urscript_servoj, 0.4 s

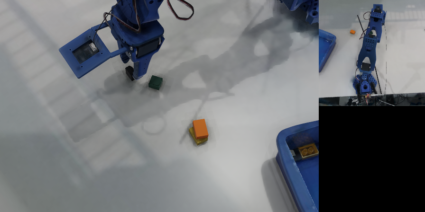R joints 18 40 -31 71 101, 275 -87 39, 17 -8 -98, -18 -98 5, 24. Camera 454 171 540, -29 -33 -90, -73 68 -1
servoj([0.3065, 0.6976, -0.5490, 1.2349, 1.7679])
rq_move(202)

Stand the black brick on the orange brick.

servoj([0.3289, 0.7354, -0.5687, 1.2385, 1.7937])
rq_move(201)
